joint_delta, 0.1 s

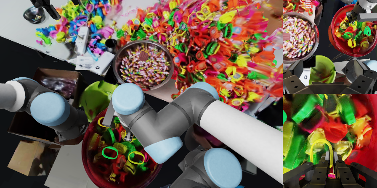R joints -179 -112 139 -116 -90 -37, 43 6 142, -1 0 -100, 100 8 -1, 6. L joints -142 -119 100 -67 -119 80, 248 270 450, -17 -45 -88, -99 5 16, 85. Camera -90 -71 766, 41 14 -90, 32 -95 0

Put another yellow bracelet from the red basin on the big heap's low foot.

R477464465571499504495
